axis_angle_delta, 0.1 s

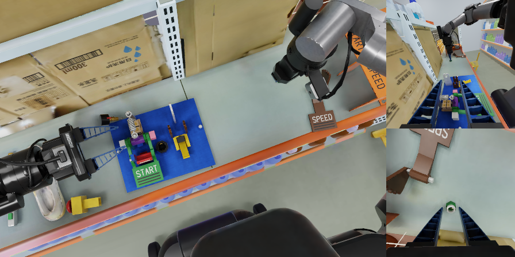R 413 -328 27, 2 1 -100, -24 97 0, 39. L 359 136 177, 7 -99 -12, -99 -5 -16, 41. Camera 205 11 846, 18 -6 -98, -33 -94 0

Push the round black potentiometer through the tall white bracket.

right position: -0.1 0.0 -0.6; rotation: -0.19 0.73 -0.66 0.4; gripper: 4.0
left position: 0.0 0.0 0.0; gripper: 4.1
